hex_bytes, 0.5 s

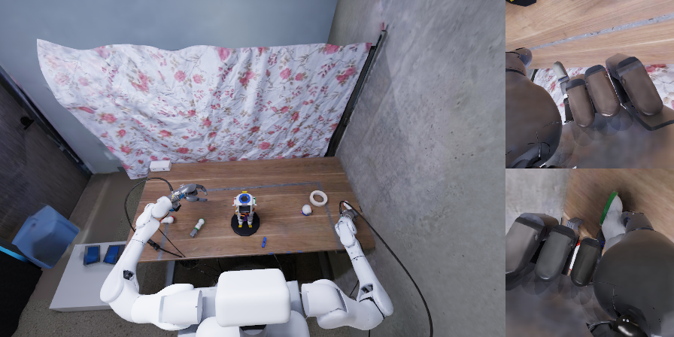R 592 1252 618, 55 83 -10, -35 11 -93, 28, tips -45 -137 236, -46 -176 240, -20 -140 138, -1 -142 133, 16 -149 128. L -259 1048 680, 57 82 -3, -15 14 98, 29, tips -85 142 213, -84 184 218, -43 152 124, -25 150 119, -8 162 111. Camera 1284, 1 76 65, 100 -1 0

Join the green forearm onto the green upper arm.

800800800800800800FFF80080080080080080080080080080080080080080080092783E890615A5E50BAAA800800800800800800800800800800800800800800800
